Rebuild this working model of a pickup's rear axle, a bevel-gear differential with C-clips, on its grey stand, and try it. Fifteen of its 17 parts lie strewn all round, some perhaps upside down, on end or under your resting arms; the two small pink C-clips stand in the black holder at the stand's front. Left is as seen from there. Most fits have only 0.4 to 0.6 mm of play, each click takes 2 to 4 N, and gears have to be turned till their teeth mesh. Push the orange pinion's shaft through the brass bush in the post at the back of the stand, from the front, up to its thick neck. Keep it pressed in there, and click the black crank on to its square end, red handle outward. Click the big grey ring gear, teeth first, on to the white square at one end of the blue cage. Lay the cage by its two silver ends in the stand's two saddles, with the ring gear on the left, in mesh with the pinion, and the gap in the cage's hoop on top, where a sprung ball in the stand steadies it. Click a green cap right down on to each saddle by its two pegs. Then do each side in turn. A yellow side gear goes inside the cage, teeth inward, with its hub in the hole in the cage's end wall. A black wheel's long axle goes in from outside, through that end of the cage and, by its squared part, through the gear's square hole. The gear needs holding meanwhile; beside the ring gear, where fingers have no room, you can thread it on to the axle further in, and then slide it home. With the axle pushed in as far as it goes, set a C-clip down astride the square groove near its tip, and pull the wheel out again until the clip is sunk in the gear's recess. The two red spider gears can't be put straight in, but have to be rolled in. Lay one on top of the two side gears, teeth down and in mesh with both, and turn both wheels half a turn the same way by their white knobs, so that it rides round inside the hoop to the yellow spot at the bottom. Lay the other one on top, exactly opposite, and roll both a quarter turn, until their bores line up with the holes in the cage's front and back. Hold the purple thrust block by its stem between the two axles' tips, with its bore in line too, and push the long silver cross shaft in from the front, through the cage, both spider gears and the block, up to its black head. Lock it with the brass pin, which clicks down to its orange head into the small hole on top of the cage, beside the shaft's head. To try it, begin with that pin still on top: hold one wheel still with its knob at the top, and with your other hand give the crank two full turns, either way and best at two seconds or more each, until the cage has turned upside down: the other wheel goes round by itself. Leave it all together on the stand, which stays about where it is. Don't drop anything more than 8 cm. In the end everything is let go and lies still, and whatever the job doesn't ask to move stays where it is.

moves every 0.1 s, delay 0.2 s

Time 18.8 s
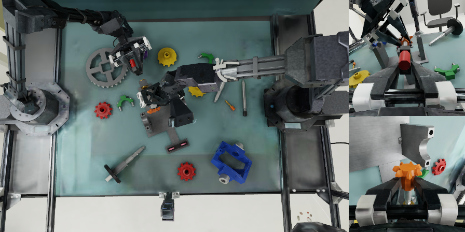C581 R483678289454587484418451470021 L472676317538501407410525464019

hold
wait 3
R500501501500499500507
R499500501
R499500503
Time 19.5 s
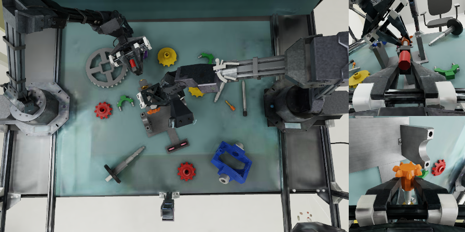C581 R483678289454587484418451470021 L472676317538501407410525464019

R499501504
R498501505
R497501507
R496501509
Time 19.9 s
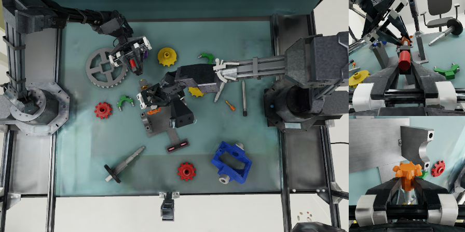C581 R483678289454587483418451469021 L472676317538501407410525464019

R495501511
R494500511
R495502511
R495503509
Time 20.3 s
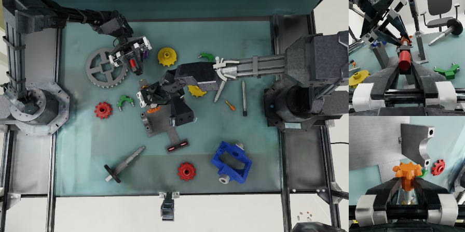C581 R483677290454587483419451469021 L472676317538501407410525464019

R496504508
R496504508
R496505508
R496505508
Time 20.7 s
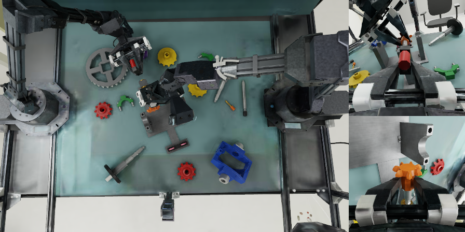C581 R482677290454587483419451469021 L472676317538501407410525464019

R496504508
R497503506
R498502503
hold
hold
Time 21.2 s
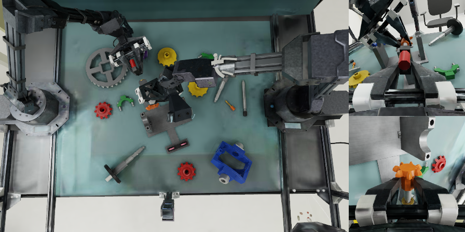C581 R481678293454587484418451470021 L472676317538501407410525464019

R500500498
R500499498
R501501498
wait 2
R499499502
R498499505
R497500507
R497501508
R498500510
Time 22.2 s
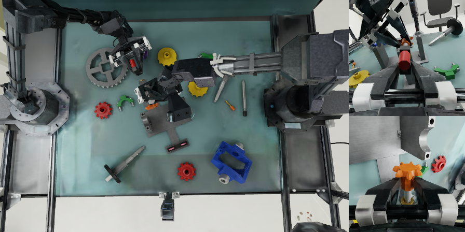C581 R481678294454587483419451469021 L472676317538501407410525464019

R498501508
R497500508
R497500509
R497500509
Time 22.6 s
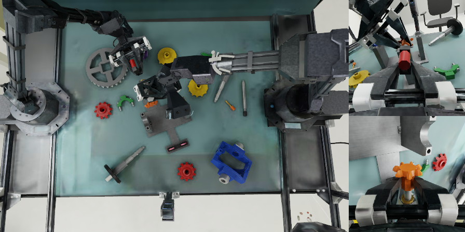C581 R480678295455587483418452469021 L472676317538501407410525464019

R497498509
R498498508
R499499506
R499499503
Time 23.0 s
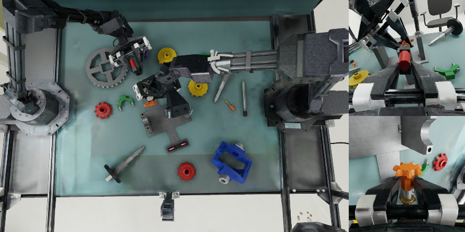C581 R480678296455587483418451469021 L472676317538501407410525464019

hold
hold
hold
hold
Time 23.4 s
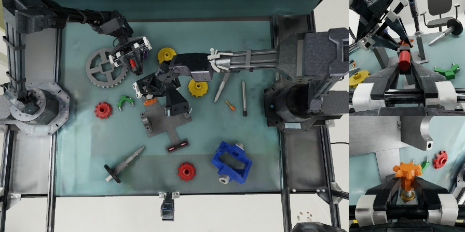C581 R479678297454587483418451469021 L472676317538501407410525464019

R499500503
R498500506
R498500508
R498500507
R498500506
R497500507
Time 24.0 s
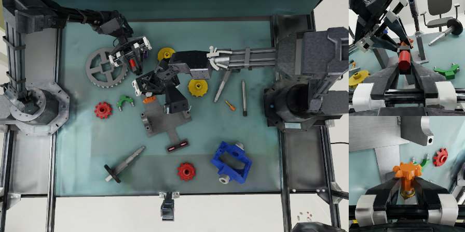C581 R479678299454587484418451469021 L472676317538501407410525464019

R497500507
R497500507
R498500504
R499500504
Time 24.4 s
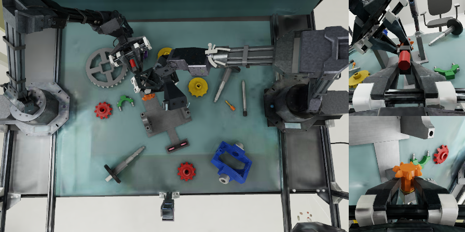C581 R478678301454587483418451469021 L472676317538501407410525464019

R499500505
R499500505
R499500504
R499499504
R499500504
R499500504
R499500504 L501499499
R499500504 L501500498500500499490
R499500504 L502500498
R499501504 L502500497500500498490
R499500504 L502500496
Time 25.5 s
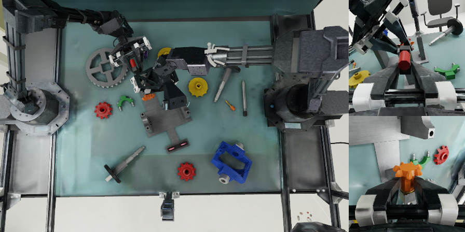C581 R478678301455587483418451469021 L473675317538501408411526463019

R499500504 L503501493
R499500504 L503501492
R499500504 L503500493
R499500504 L502500494
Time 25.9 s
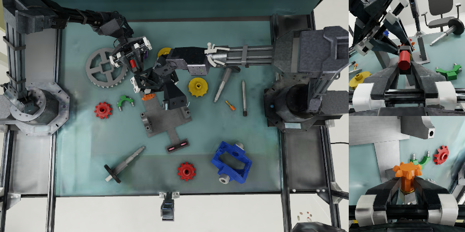C581 R478678301455587483418451469021 L473676316538500408411526463019

R499500504 L502500494
R499500504 L502500494
R499501504 L503500493
R499500504 L502499495
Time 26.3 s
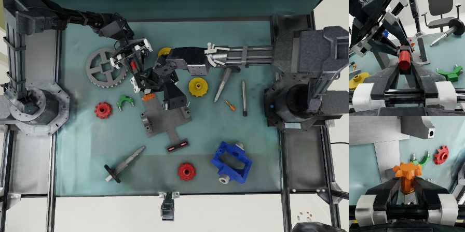C581 R478678301455587483418451469021 L474676315538500408411526463019

R499500504 L502500496
R499500504 L501500498
R499500504 L501500497
R499500504 L501500498
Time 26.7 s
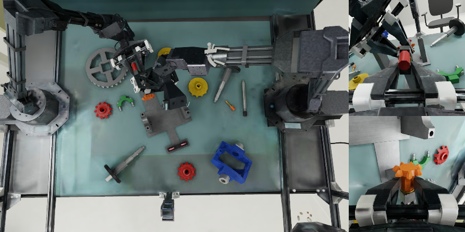C581 R478678301455587483418451469021 L474676314538500408411526463019

R499500504 L500500498
R499500504 L501500497
R499500504
R499500504
R499501504
R499500504
R499500504
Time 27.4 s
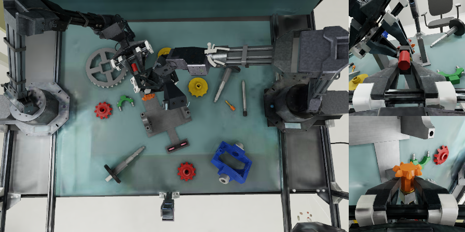C581 R478678301455587483418451469021 L474676313538500408411526463019

R499500504 L500500498
R499500504 L501500497
R499500504 L502500496
R499500504 L502500495
R499500504 L502500495
R499500504 L502500494
R499500504 L503500493
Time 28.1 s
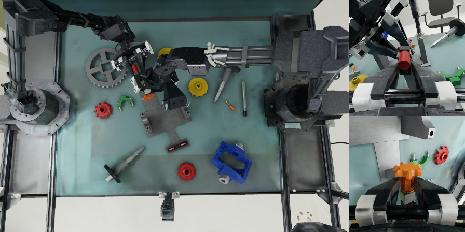C581 R478678301455587483418451469021 L475676313539500408411526463019

R499500504 L503500492
R499500504 L503500493
R499500504 L502500495
R499500504 L501500497
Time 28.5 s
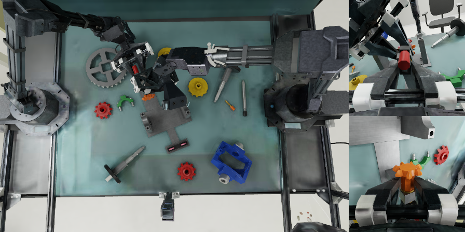C581 R478678301455587483418451469021 L475676311539500408411526463019

R499500504 L501500497
R499500504 L501500497
R499500504 L501501497
R499500504 L501501497
R499500505 L501500497
R499500504 L501500497
R499500502 L500500499
R500500500 L500500499
R500500501500500500514 L500500500500500500514
R500500501500500500512 L500500499500500500512
R500500500500500500507 L500500500500500500508
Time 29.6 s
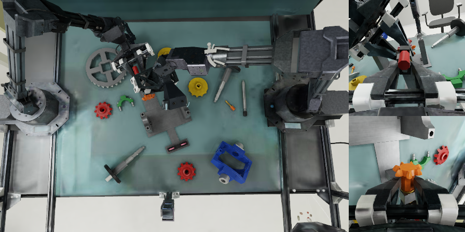C581 R478678302454587483418451469026 L475676311539500408411526463022

R502502495
R502501495 L499500503
R501502494 L499500503
R502502495 L499499503
